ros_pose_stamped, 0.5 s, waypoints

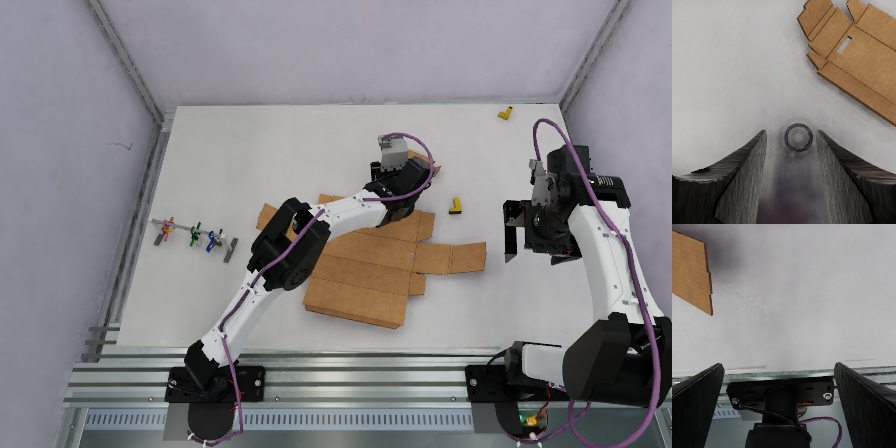R 212 -327 152, 22 -2 -97, -9 -100 0, 84. L 476 -67 32, 87 10 -49, 11 -99 1, 37. Camera -167 21 946, 50 4 -87, 0 -100 -4
right_pose: {position: {x: 0.2115, y: -0.3269, z: 0.1519}, orientation: {x: 0.993, y: -0.045, z: 0.113, w: 0.004}}
right_gripper: {position: 0.0838}
left_pose: {position: {x: 0.4758, y: -0.0671, z: 0.0317}, orientation: {x: -0.861, y: -0.051, z: -0.506, w: 0.026}}
left_gripper: {position: 0.0375}

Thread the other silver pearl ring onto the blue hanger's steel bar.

right_pose: {position: {x: 0.2118, y: -0.3274, z: 0.1520}, orientation: {x: 0.992, y: -0.047, z: 0.114, w: 0.006}}
right_gripper: {position: 0.0846}
left_pose: {position: {x: 0.4810, y: -0.0725, z: 0.0155}, orientation: {x: -0.863, y: -0.043, z: -0.502, w: 0.027}}
left_gripper: {position: 0.0388}
